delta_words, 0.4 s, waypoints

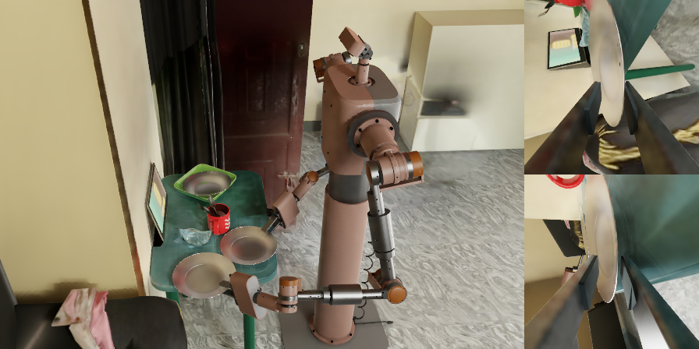R 16 1273 1483, -63 39 -67, 26 92 29, 23. L -123 1267 1192, -68 38 63, 27 93 -26, 23. Camera 1298, 0 56 83, 100 0 0

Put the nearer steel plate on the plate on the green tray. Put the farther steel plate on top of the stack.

R left 3 up 3 near 5 tipnear 1 close 23 L left 1 down 2 away 2 tipaway 0 close 23
